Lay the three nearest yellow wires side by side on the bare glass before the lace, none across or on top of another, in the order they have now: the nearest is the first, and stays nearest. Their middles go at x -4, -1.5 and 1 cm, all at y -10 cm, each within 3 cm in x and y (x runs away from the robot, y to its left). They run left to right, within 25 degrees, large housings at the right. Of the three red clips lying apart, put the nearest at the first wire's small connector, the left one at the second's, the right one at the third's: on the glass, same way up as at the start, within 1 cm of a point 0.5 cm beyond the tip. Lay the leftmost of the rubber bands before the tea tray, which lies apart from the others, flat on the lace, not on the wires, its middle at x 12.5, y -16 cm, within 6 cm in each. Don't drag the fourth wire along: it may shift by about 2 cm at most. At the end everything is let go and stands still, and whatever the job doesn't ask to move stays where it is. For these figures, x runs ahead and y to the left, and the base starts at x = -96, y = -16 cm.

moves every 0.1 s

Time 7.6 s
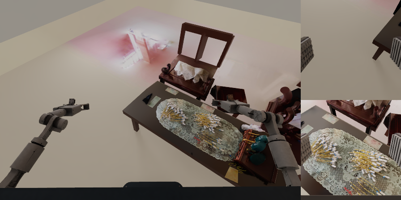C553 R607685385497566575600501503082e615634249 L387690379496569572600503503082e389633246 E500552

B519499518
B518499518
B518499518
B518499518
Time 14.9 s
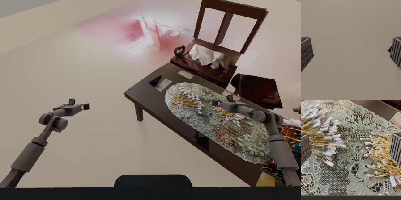C552 R608681390498566575600501502082e614629254 L388686386497569572600502502082e389629253 E500552

R499503500e500504501 L500503500e500504500
R500502501e500505501 L500503500e500505500
Re500505501 Le500505500
Re500502500 Le500502500
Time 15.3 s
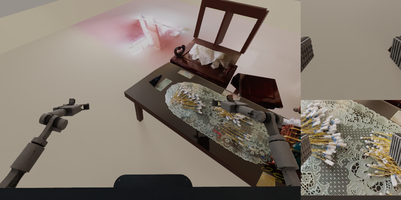C553 R606683388498566575600501502082e613631253 L387687384497569572600502502082e388630251 E500552

Re500500500 Le500500500
Re500500500 Le500500500
Re500500500 Le500500500
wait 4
R500501499499504502460
R500502498498509504460
R501504495497517508460
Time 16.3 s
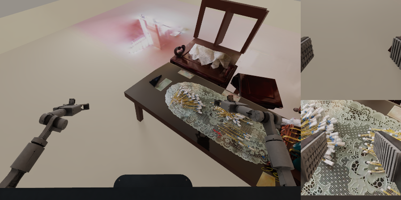C553 R608683387503568573599505491043e605631253 L387687384497569572600502502082e388630251 E500552

R502506492496524511461e454502505
R503511486494532515481e444498509
R505514482494537517494
R505519477493541519500
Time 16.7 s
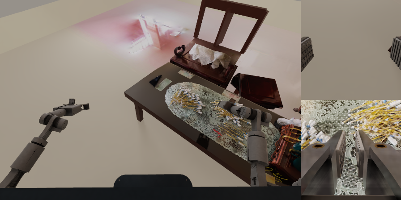C553 R611689380521577560578524442011e583630258 L387687384497569572600502502082e388630251 E500552

R506523473492544521500e488496522
R512525473492545520500
R514527472491546520500
R511529472491546521500e497492537
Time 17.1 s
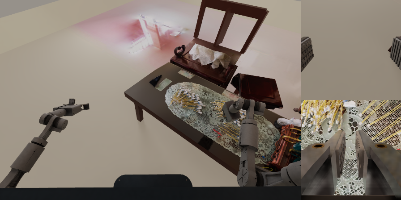C553 R615701366526592530512528405012e578627270 L387687384497569572600502502082e388630251 E500552

R511530475492545520500e508493537
R513530478492542518500
R510529481493539517500
R507527487494532515500e528496524
